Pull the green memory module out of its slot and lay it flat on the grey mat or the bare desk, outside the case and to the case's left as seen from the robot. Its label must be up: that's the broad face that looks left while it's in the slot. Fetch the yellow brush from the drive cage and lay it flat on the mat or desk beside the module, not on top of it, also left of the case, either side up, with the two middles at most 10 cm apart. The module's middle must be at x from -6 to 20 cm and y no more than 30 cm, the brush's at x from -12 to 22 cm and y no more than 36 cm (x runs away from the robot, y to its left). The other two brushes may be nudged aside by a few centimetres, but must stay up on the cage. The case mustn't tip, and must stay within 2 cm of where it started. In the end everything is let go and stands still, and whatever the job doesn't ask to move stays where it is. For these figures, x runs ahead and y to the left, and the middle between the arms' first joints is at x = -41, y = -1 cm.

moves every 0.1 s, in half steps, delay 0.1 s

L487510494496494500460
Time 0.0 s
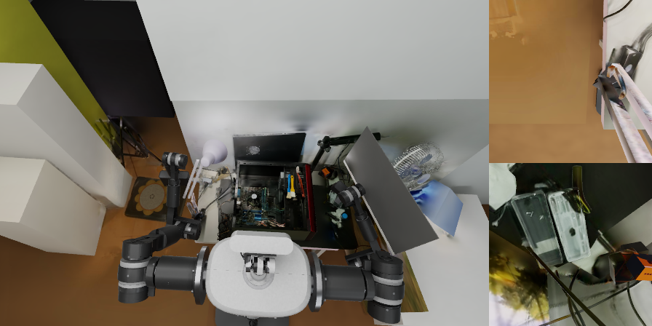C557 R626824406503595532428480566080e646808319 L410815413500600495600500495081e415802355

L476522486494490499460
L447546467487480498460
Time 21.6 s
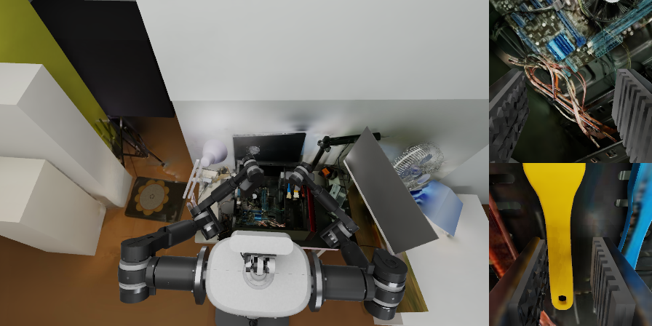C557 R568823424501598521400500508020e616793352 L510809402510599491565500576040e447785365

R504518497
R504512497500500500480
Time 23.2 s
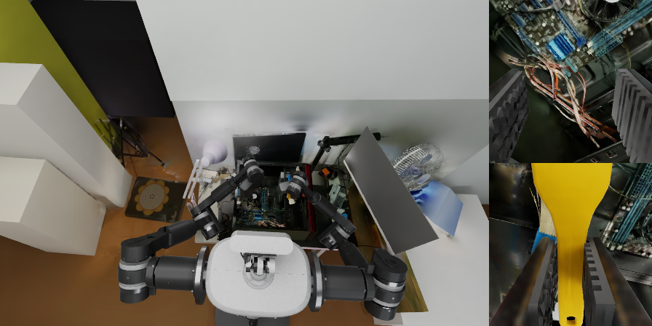C557 R553815406495598520404500472012e612795351 L510809402510599491565500576040e447785365

R409500413500448500490
R408502424500448500490
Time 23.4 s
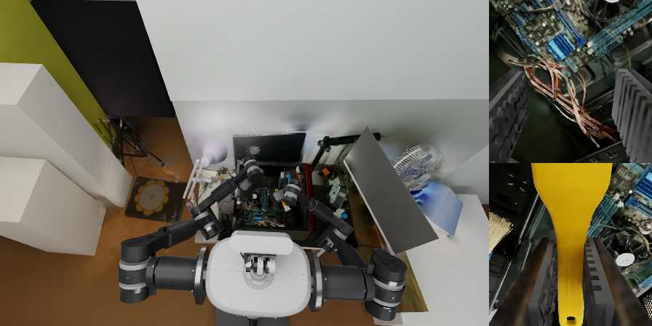C557 R543815396491598519412501453012e609796350 L510809402510599491565500576040e447785365

R415500460500456500490
R421498492500462500490
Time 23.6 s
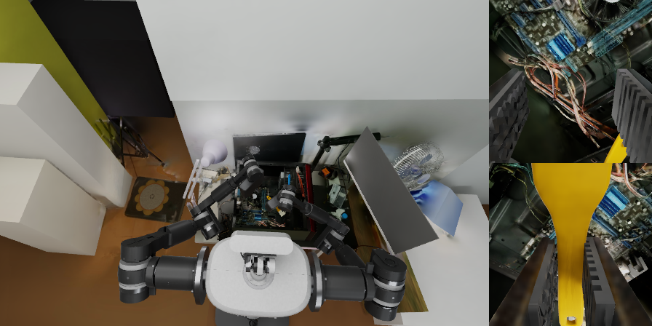C557 R533815389488598516422500437012e605796350 L510809402510599491565500576040e447785365

R445498513500476500490
R466498523500488500490e496466531
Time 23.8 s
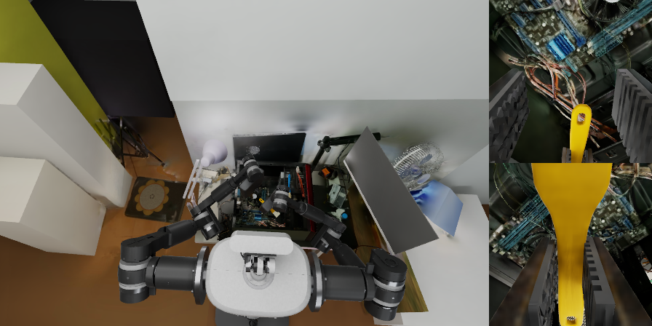C557 R526816389485598514431500428012e602794352 L510809402510599491565500576040e447785365

R484498514500494500490e506476523
R498496508
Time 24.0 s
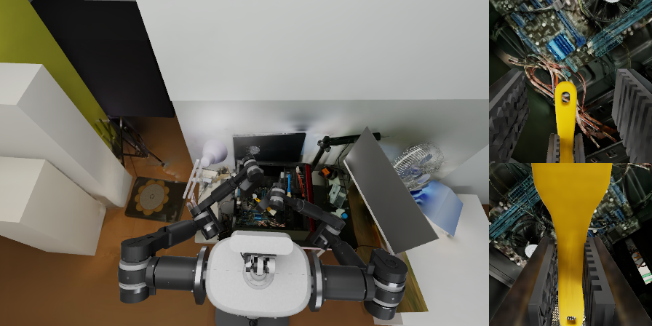C557 R522815390484598513434499425012e601791354 L510809402510599491565500576040e447785365

hold
hold
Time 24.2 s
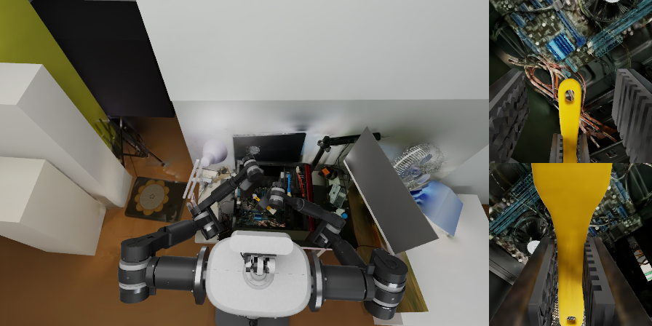C557 R522815391484598513434499425012e601790355 L510809402510599491565500576040e447785365

hold
L504508496499500502488
L508516493499500502488
